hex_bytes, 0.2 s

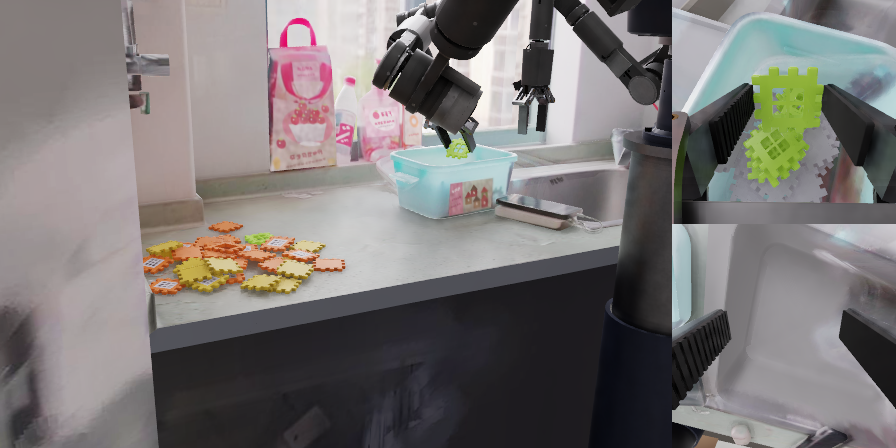R 460 272 1648, -2 100 -4, 70 4 71, 75. L 269 276 1521, 42 75 51, 76 2 -65, 53. Camera 409, 0 29 96, 100 0 0

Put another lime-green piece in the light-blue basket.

8008008008008008000007AD8089C380F82D8087E1
